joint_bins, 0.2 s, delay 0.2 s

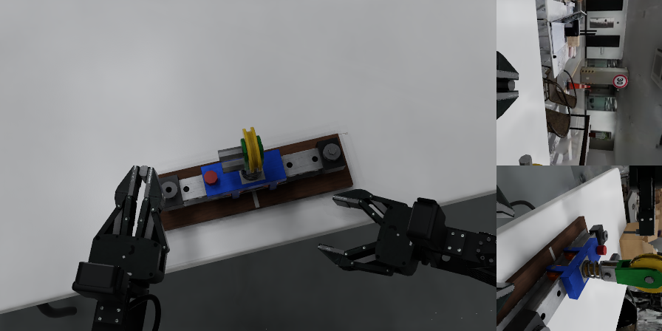R joints -17 -44 72 -80 -30 -21 8, 325 -74 44, 44 79 -42, 87 -49 0, 69. L joints 16 15 -15 -86 11 -27 -3, 406 165 155, 95 -30 -2, -30 -95 3, 14. Camera 212 70 825, 27 -5 -96, -19 -98 0

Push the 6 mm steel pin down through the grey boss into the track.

128 128 128 128 128 128 128 165 125 134 118 129 133 127 136 0
